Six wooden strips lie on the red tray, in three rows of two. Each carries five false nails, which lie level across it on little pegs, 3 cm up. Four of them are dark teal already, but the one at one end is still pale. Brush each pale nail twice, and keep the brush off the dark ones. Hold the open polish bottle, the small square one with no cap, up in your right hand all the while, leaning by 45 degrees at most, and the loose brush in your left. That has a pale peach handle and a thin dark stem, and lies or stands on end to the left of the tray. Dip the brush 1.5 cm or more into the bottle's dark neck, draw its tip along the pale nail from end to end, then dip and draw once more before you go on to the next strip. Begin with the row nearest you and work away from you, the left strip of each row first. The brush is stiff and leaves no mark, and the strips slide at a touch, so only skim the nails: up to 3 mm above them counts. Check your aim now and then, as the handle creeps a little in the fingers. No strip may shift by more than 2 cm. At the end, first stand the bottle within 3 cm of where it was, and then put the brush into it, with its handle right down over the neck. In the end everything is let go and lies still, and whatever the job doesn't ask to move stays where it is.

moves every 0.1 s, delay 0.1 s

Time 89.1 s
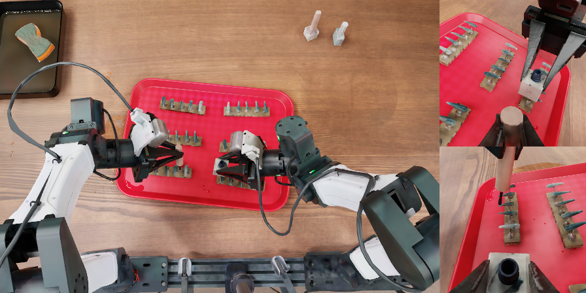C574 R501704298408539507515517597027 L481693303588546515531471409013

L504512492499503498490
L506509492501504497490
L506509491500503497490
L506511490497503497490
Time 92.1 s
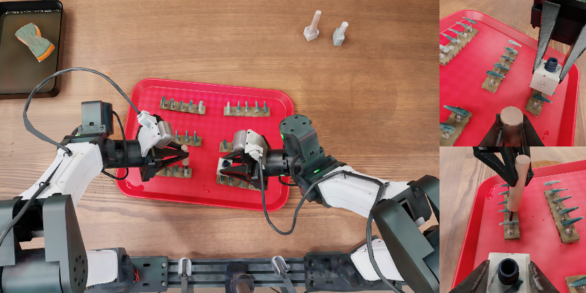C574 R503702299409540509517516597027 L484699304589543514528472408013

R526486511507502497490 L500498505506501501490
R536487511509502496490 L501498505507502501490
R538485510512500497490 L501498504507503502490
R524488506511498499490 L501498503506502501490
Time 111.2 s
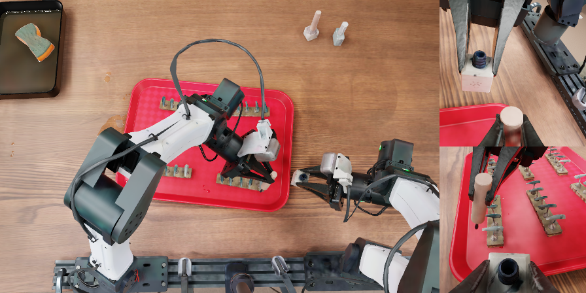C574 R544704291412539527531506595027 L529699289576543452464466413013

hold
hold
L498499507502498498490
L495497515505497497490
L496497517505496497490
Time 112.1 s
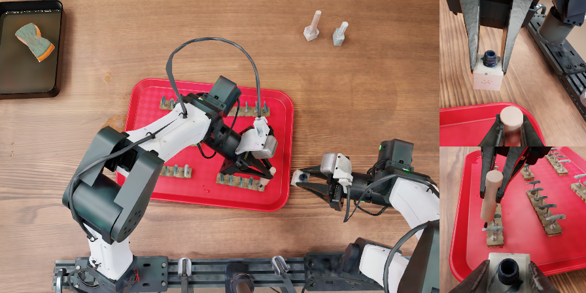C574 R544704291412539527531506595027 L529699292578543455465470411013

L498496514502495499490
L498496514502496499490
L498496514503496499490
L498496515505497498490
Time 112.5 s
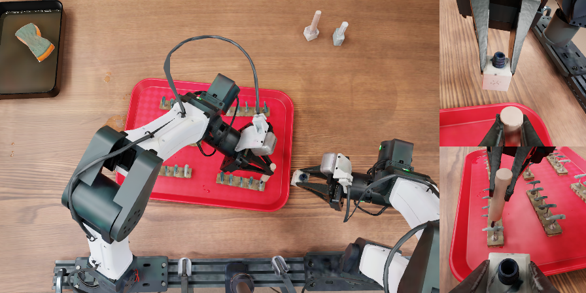C574 R544704291412539527531506595027 L529699294579543457466472410013

L498496515507498497490
L498496515507497497490
L499495516508497497490
L499495516504496498490
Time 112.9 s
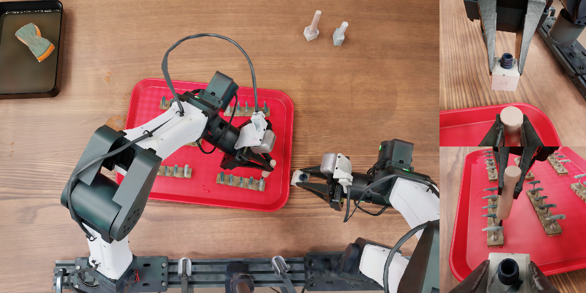C574 R544704291412539527531506595027 L529699296581542459466477409013

L498495516501494500490
L503474510503497498490
L509454503505501496490
L515438500508503494490
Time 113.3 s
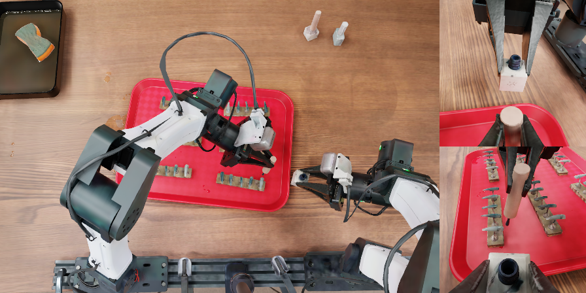C574 R544704291412539527531506595027 L529698297582542460467477408013

L522428501512503491490
L526435498512503490490
L527447497510503490490
L527466499507502493490
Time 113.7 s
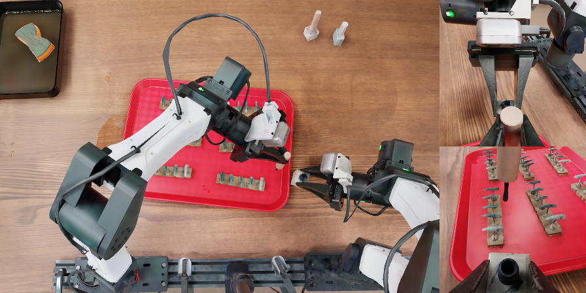C574 R544704291412539527531506595027 L535682295582540459461487409013

L526478502505501495490
L523484503504500496490
L521488505504499497490
L517496504501498499490
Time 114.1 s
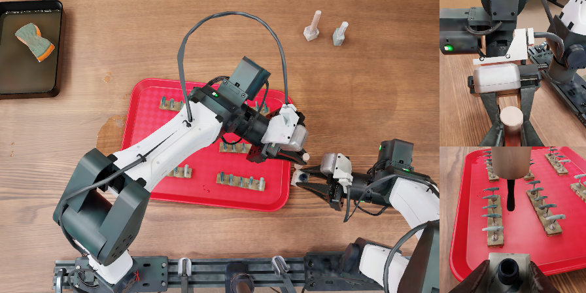C574 R544704291412539527531506595027 L543678293583537458457495410013

L513501503
L509502503499498501490
L505505500500500500490
L503506498501502498490
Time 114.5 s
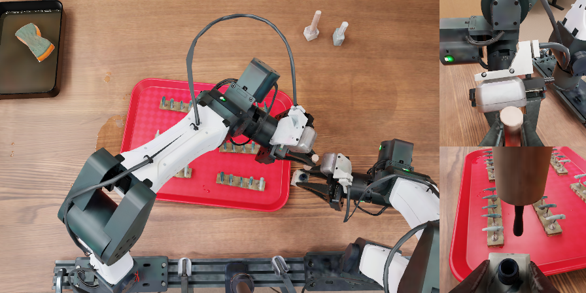C574 R544704291412539527531506595027 L546678293583535458456496410013

L502504498501502498490
L502504498
L502505498500501500490
L502507498
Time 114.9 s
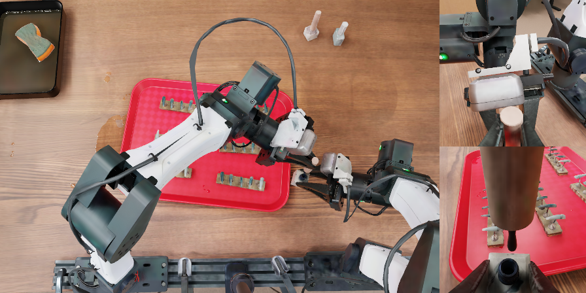C574 R544704291412539527531506595027 L547680292583535456455496411013

L502508498499501501490
L502506500
L502503501
hold
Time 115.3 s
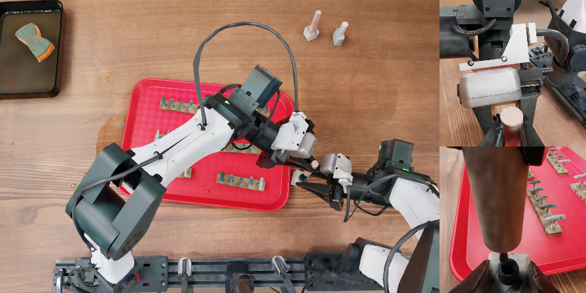C574 R544704291412539527531506595027 L547682291582535455454494412013

L501498501
L501498501
L501498501
L501499501
L501498501
L501498501
L501499502
L501499502
L501499502
L501498502
L501498502
L501498502
L501499502
L501498502
L501499501
L501499501
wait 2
L500500502502500500490
L500500504503500499490
L500504504502500500490
L499509503500500501490
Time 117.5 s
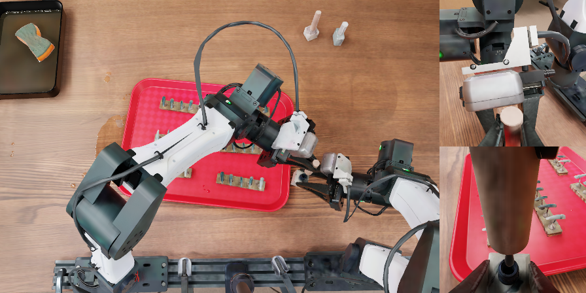C574 R544704291412539527531506595027 L548682291582535455453496412013

L499511502499500502490
L499511502498499502490
L498511502498499502490
L498512502498499503490
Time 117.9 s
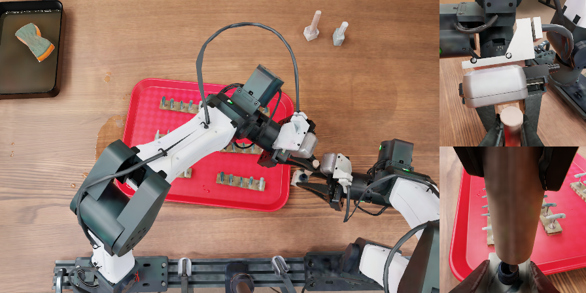C574 R544705291412539527531506595027 L548683292582535454453496412013

L498514500497499504490
R499498500 L498516499496500504490
R499497500 L498518498496500505490
R499497500 L497517498496500505490
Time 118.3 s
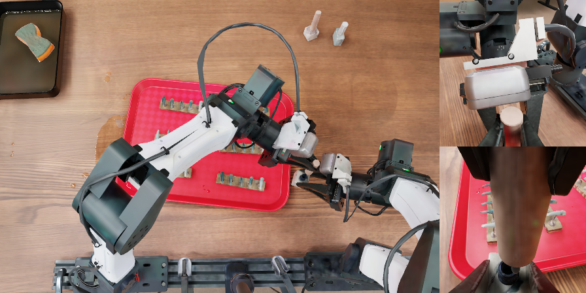C574 R545705291413541526531506595027 L548684292582534454452495412013

R498496500 L497516498497499505490
R498496500 L496516498497499505490
R498496500 L496516498497499505490
R498496500 L496516498497499505490
R498496500 L500500500500500500490
R498496500
R498496500
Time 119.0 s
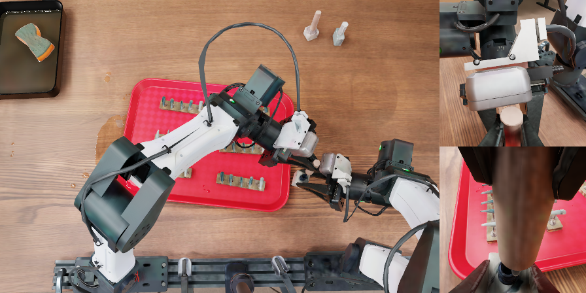C574 R545705291413541526531506595027 L549684292582534453452495413013

R499498499
L499503500
L499504501
L496495499503498501490
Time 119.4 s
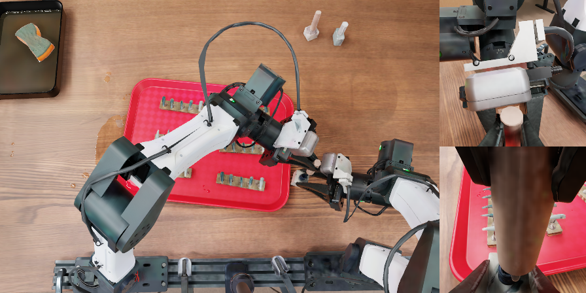C574 R544704291412539527531506595027 L549683292582533452451495413013

L493486497506498500490
R502507499499500496490 L493479494506499498490
R503508499498500495490 L494473493506500496490
R503508498498500495490 L494477503503497498490
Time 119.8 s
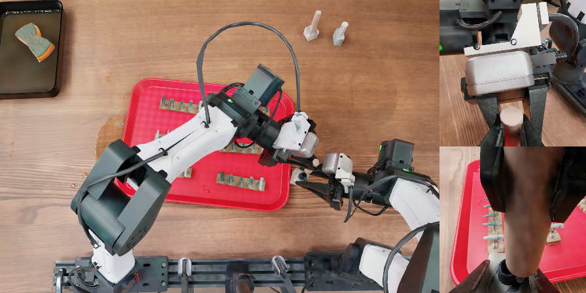C574 R544702291410534527531505595027 L548683292582536456454497411013

R503508499498500495490 L494482511500495501490
R502507499498500496490 L494485513499494501490
R502505499499500497490 L497485507500497498490
R501503500 L499486501501500496490
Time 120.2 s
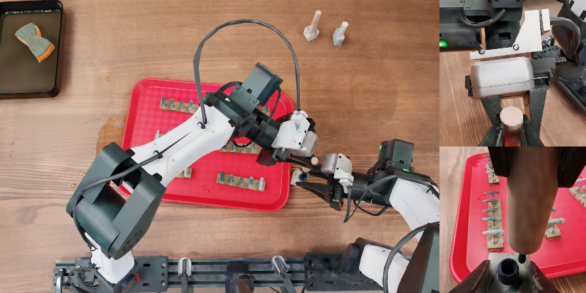C574 R544704291411538527531505595027 L547683293582539458456496410013

R500502500 L501487496501502494490
L501488494501504494490
L500491491500504495490
L499493491499504496490
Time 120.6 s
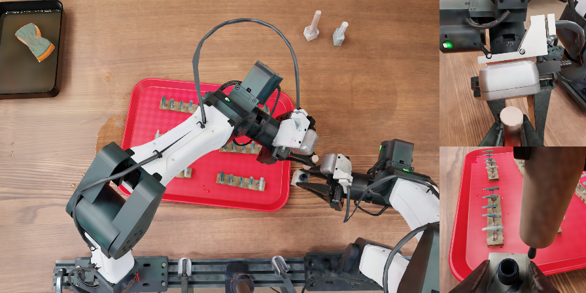C574 R544704291412539527531505595027 L547683294583539459456498410013

L499495490498504496490
L499497490497504497490
L499499490496504497490
L499498491497503497490
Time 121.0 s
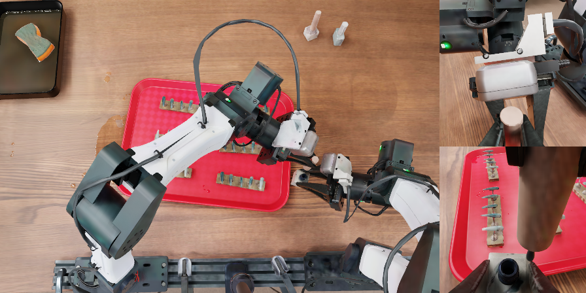C574 R544704291412539527531505595027 L548683294582539459456498410013

L498496491497503497490
L499493491498503497490
L499492492498503496490
L499492492498503496490
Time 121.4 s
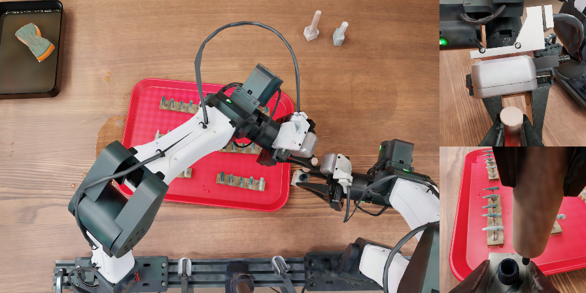C574 R544704291412539527531506595027 L548684293582539458455497411013

L499492492498503496490
L499492494498502497490
L499493496499502497490
L499493496
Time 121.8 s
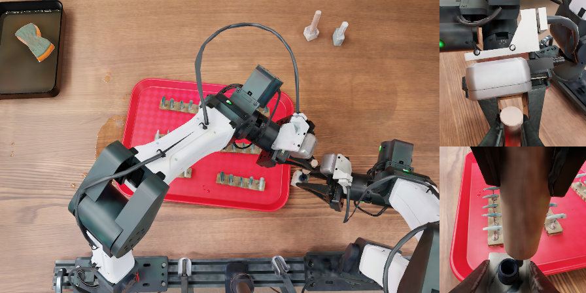C574 R544704291412539527531506595027 L547684292582538456454496411013

L499493496
L499493497
L500494497
L500494497
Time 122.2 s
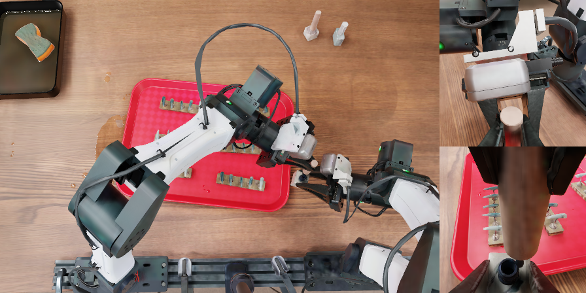C574 R544704291412539527531506595027 L547684292582537456454497411013

L500494497
L500495498
L500496498
L500497498
L500497498
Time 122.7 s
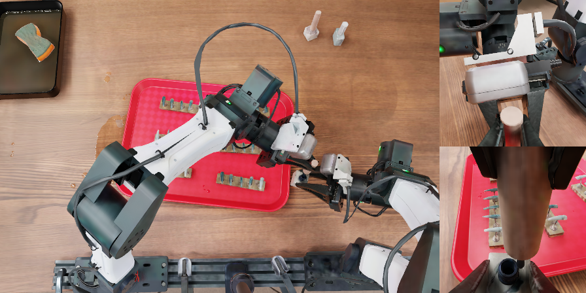C574 R544704291411538527531506595027 L547683292582537456453498412013

L500497498
L500498498
L500498498
L500498498
L500498498
L497486504499497500490
L495474510499495500490
L493483516501492503490
L496494517502492504490
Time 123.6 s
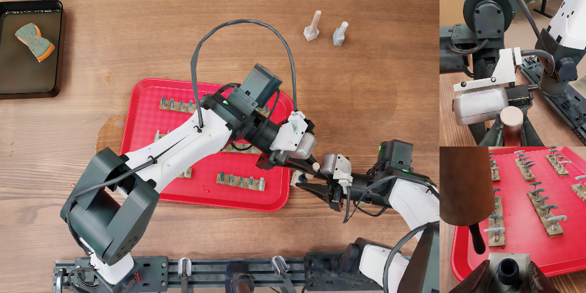C574 R544704291411538527531506595027 L546676288582530451451494413013

L500508518504493504490
L502516517506494504490
L503520516508495504490
L503524514508495505490
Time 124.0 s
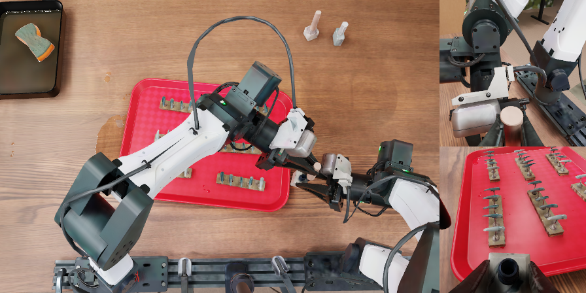C574 R544704291412539527531506595027 L546673287582527450450492414013

L504526514508496505490
L503528514507495506490
L504529514506495506490
L504531513506495507490
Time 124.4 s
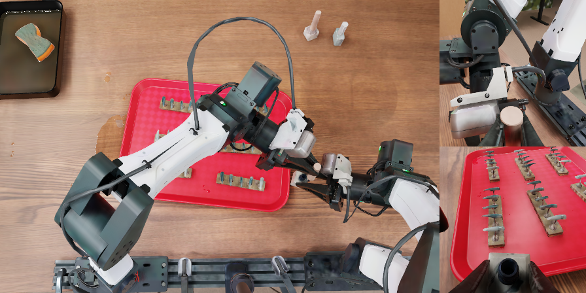C574 R544704291412539527531506595027 L546673287582526450450493414013

L504532513505495508490
L503531514505495508490
L503531515505495508490
L503529516506495508490
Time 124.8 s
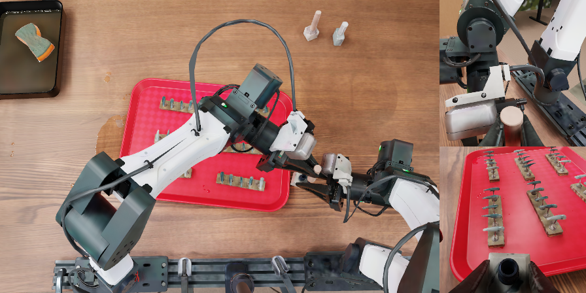C574 R544704291412539527531506595027 L546674286582526449449493414013

L503529516506495508490
L503527516507495507490
L503526516507494506490
L503522516507494506490
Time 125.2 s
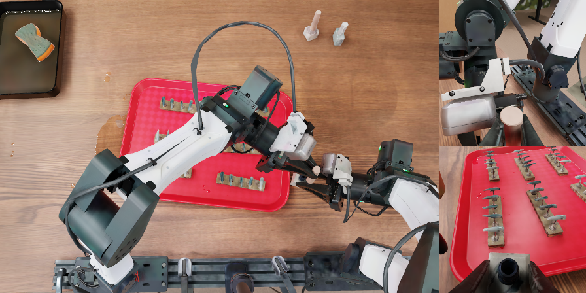C574 R544704291412539527531506595027 L546676287581527449449491415013

L502517514506495506490
L501514511505495505490
L501508509504496504490
L501502506503497502490
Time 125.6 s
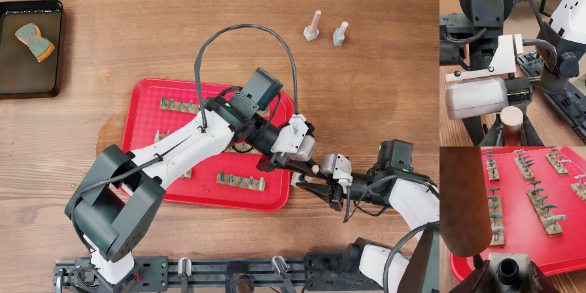C574 R544704291412539527531506595027 L547681288581532452451492413013

L500500504
L500498502
L500497501
L500497501
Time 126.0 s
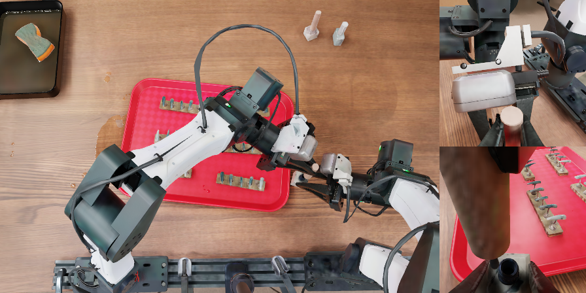C574 R544704291412539527531506595027 L547682290582535454453494412013

L500497500
L500497500
L500497500
L499497500
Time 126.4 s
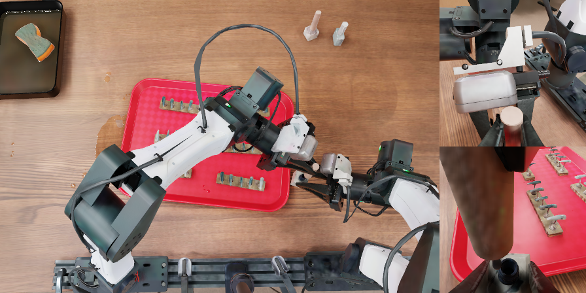C574 R544704291412539527531506595027 L547682290582534454453494412013

L499497500
L499497500
L499498500
L500498500
L500498500
L500498500
L498486509502497499490
L496475518504494499490
L496474519504494499490
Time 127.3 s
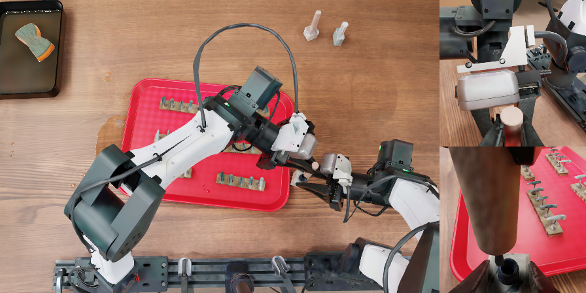C574 R544704291412539527531506595027 L547681291583534455454494411013

L497479514504495499490
L500497503502499500490
L502508496501501501490
L503512493500503501490
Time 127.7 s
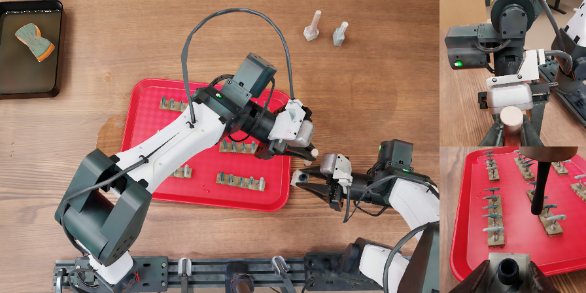C574 R544704291412539527531506595027 L546675295585533459458497409013

L503515491500504501490
L503517491500504501490
L503518490499504501490
L503520489498504501490
L503522489497504502490
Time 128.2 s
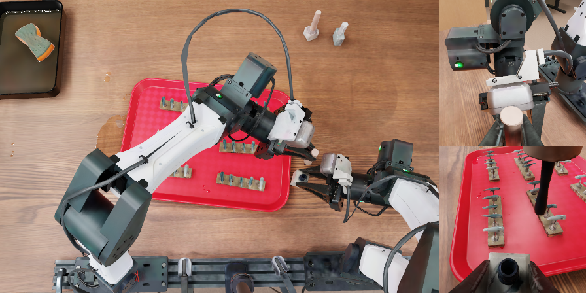C574 R544704291412539527531506595027 L546675295585533459457499410013

L503524488496504503490
L503524488496504504490
L502522489497503503490
L502520490497503503490
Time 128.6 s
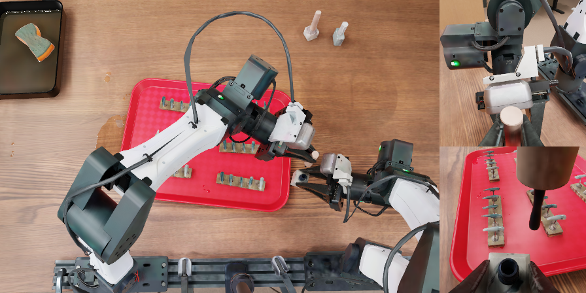C574 R544704291412539527531506595027 L546676294585533458456498410013

L501519490497503503490
L502517491497503503490
L502517491497503503490
L502517491497503503490
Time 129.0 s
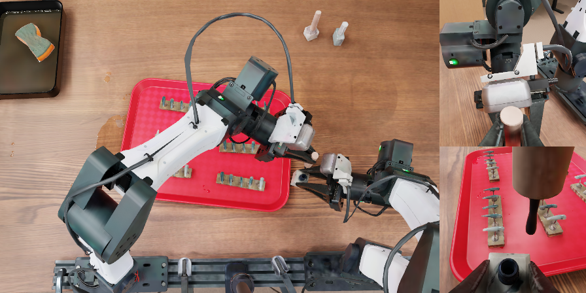C574 R544704291412539527531506595027 L546677294584533458456498410013

L501514492498502502490
L500509494
L500504497
hold
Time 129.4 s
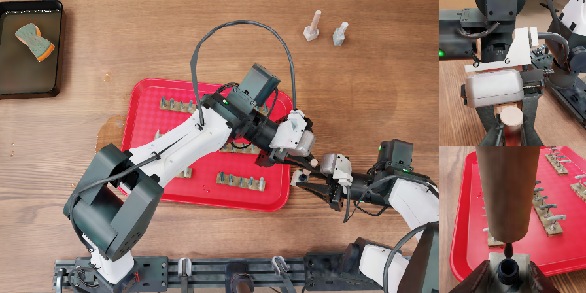C574 R544704291412539527531506595027 L547681291583534455454494411013

hold
hold
hold
hold
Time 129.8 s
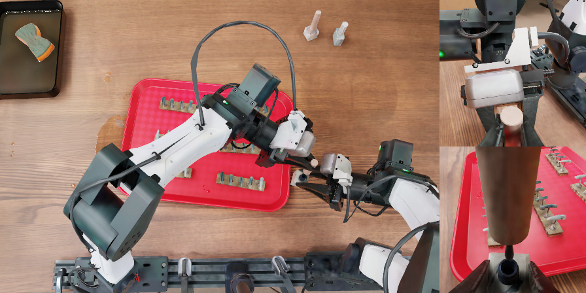C574 R544704291412539527531506595027 L547681291583534455454495411013

L498489508501497500490
L497479516503494500490
L498477516503494500490
L499475514504495499490
L500481510504497498490
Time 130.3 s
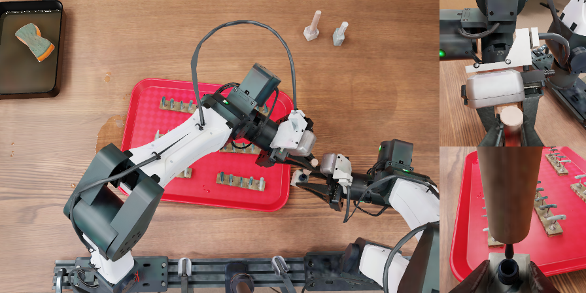C574 R544704291412539527531506595027 L547681292583534455454494411013

L500487505503498498490
L500490503503499498490
L500493501502500498490
L499496499
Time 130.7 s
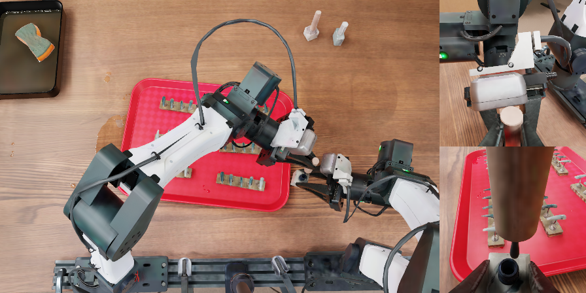C574 R544704291412539527531506595027 L547680292583534456454495411013

L499498499501501498490
L499499498
L500499498500501500490
L500502498
